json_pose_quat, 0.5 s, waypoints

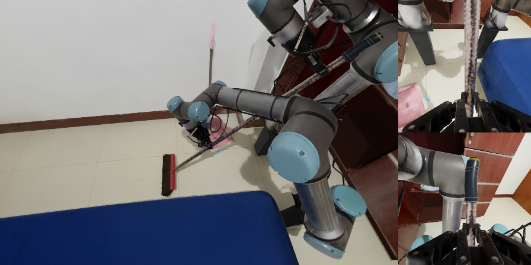R 111 -92 892, -74 31 -59, 27 95 16, 21. L 447 -114 440, -50 28 -82, 27 95 16, 21. Camera 564 330 1266, -7 -54 -84, -99 13 0
{"right": {"position": [0.111, -0.092, 0.892], "rotation": [0.432, -0.087, -0.888, -0.131], "gripper": 0.021}, "left": {"position": [0.447, -0.114, 0.440], "rotation": [0.276, -0.109, -0.948, -0.116], "gripper": 0.021}}

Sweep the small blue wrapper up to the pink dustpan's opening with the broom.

{"right": {"position": [0.119, -0.094, 0.879], "rotation": [0.426, -0.085, -0.892, -0.125], "gripper": 0.000}, "left": {"position": [0.466, -0.115, 0.434], "rotation": [0.266, -0.104, -0.952, -0.113], "gripper": 0.000}}
